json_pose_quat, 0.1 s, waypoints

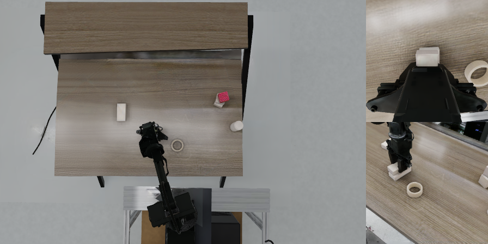R 249 95 30, -1 0 -100, -20 -98 0, 28. Camera 214 -6 1150, 7 0 -100, 1 -100 0
{"arm": {"position": [0.249, 0.095, 0.030], "rotation": [0.001, -0.995, 0.103, 0.006], "gripper": 0.028}}

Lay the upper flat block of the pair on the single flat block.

{"arm": {"position": [0.249, 0.097, 0.046], "rotation": [-0.001, -0.995, 0.097, 0.008], "gripper": 0.000}}
